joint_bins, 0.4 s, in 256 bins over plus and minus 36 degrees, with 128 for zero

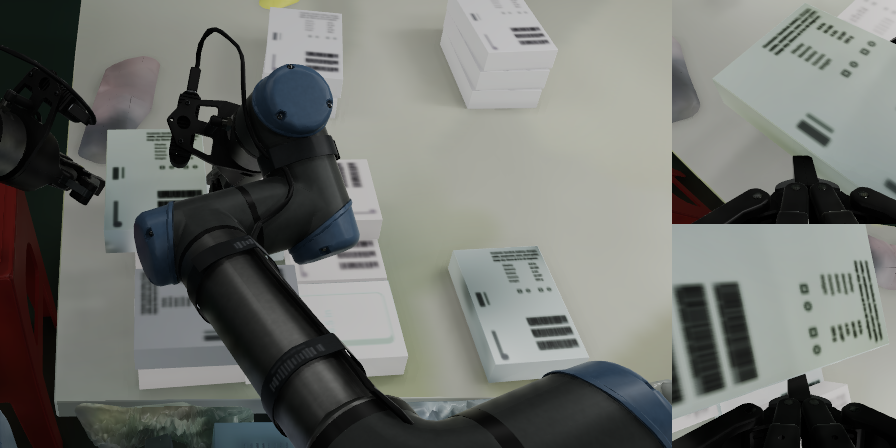R joints -68 -137 -55 -43 92 -63, 909 -29 124, 53 24 -82, 85 -16 50, 0. L joints -81 -135 -61 -47 55 47, 899 123 122, 46 -50 -73, -73 -68 0, 0. Camera 6 0 924, 71 -15 -69, -11 -99 11

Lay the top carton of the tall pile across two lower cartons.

129 124 123 137 127 129 0 129 124 123 136 128 129 1
